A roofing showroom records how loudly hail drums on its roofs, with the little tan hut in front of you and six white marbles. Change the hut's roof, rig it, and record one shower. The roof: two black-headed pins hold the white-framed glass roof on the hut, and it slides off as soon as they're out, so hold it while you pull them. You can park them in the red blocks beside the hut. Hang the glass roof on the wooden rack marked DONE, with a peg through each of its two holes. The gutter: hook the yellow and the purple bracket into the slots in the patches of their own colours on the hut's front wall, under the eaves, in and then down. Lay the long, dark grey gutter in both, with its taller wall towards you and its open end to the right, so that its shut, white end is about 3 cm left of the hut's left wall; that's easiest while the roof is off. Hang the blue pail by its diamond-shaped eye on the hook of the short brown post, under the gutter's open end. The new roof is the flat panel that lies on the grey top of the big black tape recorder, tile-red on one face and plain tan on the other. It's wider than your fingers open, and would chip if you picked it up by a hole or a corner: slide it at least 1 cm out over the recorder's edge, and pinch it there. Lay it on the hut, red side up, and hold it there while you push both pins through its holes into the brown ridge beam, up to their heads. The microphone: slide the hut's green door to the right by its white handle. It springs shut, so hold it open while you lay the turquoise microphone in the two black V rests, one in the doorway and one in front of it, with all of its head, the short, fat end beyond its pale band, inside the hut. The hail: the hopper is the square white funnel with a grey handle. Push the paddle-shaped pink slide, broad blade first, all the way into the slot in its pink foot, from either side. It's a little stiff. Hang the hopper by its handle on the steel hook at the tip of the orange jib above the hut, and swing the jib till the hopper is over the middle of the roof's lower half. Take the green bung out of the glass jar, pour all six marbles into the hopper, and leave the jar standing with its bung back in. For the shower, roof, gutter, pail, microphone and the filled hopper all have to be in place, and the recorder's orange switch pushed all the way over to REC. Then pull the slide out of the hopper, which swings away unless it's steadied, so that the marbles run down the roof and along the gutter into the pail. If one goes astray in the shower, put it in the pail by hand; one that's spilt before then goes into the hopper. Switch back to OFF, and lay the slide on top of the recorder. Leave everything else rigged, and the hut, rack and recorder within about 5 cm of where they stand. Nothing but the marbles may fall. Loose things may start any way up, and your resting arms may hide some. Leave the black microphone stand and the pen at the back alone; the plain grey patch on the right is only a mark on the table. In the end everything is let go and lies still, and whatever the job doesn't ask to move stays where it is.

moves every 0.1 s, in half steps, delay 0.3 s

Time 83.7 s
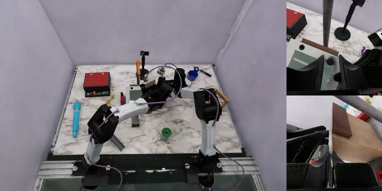C557 R515698389401503488497590545005 L508689394462518591590485541033

hold
L501496501
L501496501
L501496501
